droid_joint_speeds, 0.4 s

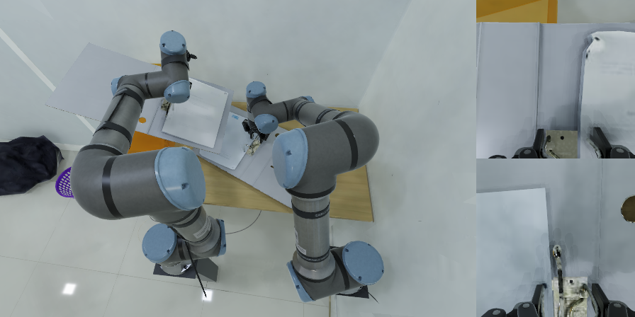R joints 110 -60 97 -126 -90 47, 540 35 49, 0 -1 -100, -46 -89 1, 51. L joints -77 -91 -103 -53 106 20, 577 378 306, 29 35 -89, -1 -93 -37, 51. Camera -136 -15 1004, 50 12 -86, 10 -99 -7

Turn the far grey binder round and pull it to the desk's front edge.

[-0.02, -0.10, 0.17, -0.07, 0.00, 0.44, 0.89, 0.00, 0.00, 0.00, 0.00, 0.00, 0.00, 0.88]
